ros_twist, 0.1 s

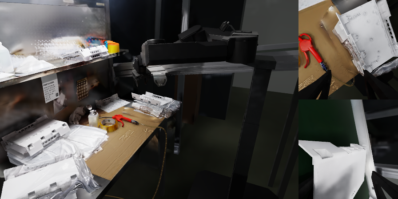R 627 -391 316, 33 -84 -43, -4 -47 88, 78. L 545 84 233, 16 -25 -96, -59 -80 11, 51. Camera -25 1170 626, 40 -84 -38, -90 -43 0

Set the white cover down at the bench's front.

right_twist: {linear: {x: -0.008, y: -0.030, z: 0.023}, angular: {x: 0.00, y: 0.00, z: 0.00}}
right_gripper: {position: 0.058}
left_twist: {linear: {x: 0.000, y: 0.000, z: 0.000}, angular: {x: 0.00, y: 0.00, z: 0.00}}
left_gripper: {position: 0.052}
